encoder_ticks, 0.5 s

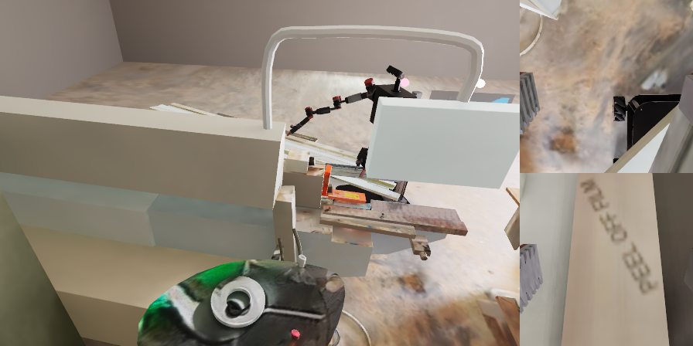R joints 151 -62 -141 -41 21 59 59, 628 -578 73, 50 -45 -74, -68 -74 -1, 70. L joints -107 -84 107 -132 -8 130 -22, 391 401 230, 29 -1 -96, 0 -100 1, 70. Camera 1347 2086 1412, -13 -83 -55, -99 16 0
3766,1344,442,1586,2284,2719,2723,70,830,1095,3266,542,1953,3529,1795,70

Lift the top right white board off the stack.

3759,1340,443,1605,2285,2697,2717,70,830,1095,3266,542,1953,3529,1795,70
